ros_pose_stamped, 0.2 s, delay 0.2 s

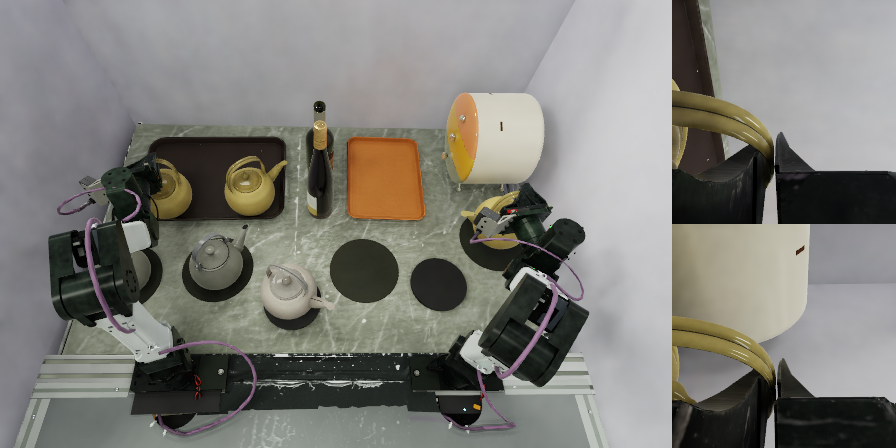R 360 -456 214, 99 16 -2, 2 -1 100, 5. L 465 416 178, 93 32 -16, 16 5 99, 5. Camera -171 -6 925, 52 -3 -85, -1 -100 3
right_pose: {position: {x: 0.3597, y: -0.4563, z: 0.2144}, orientation: {x: 0.467, y: 0.541, z: 0.537, w: 0.448}}
right_gripper: {position: 0.0051}
left_pose: {position: {x: 0.4649, y: 0.4156, z: 0.1777}, orientation: {x: 0.444, y: 0.621, z: 0.526, w: 0.375}}
left_gripper: {position: 0.0054}

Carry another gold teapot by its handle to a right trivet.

right_pose: {position: {x: 0.3611, y: -0.4570, z: 0.2035}, orientation: {x: 0.461, y: 0.547, z: 0.540, w: 0.443}}
right_gripper: {position: 0.0000}
left_pose: {position: {x: 0.4661, y: 0.4094, z: 0.2198}, orientation: {x: 0.431, y: 0.595, z: 0.548, w: 0.399}}
left_gripper: {position: 0.0000}
